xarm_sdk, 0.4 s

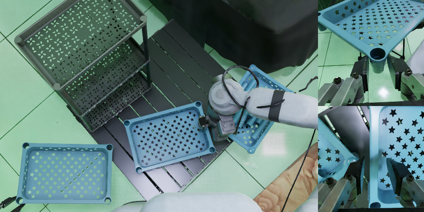R 334 -116 79, -6 10 -99, -25 96 11, 33. L 94 458 191, 53 -55 -64, -71 -70 1, 24. Camera 103 47 1340, 24 0 -97, -1 -100 0
right.set_servo_cartesian([334.5, -116.0, 79.0, 173.6, -2.2, -165.3])
right.set_gripper_position(280)
left.set_servo_cartesian([93.9, 458.3, 190.5, 179.2, -50.1, -44.8])
left.set_gripper_position(205)

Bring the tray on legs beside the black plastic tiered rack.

right.set_servo_cartesian([334.4, -128.6, 98.5, 160.3, -1.1, -165.2])
right.set_gripper_position(286)
left.set_servo_cartesian([93.8, 458.3, 190.4, 179.2, -50.1, -44.8])
left.set_gripper_position(0)
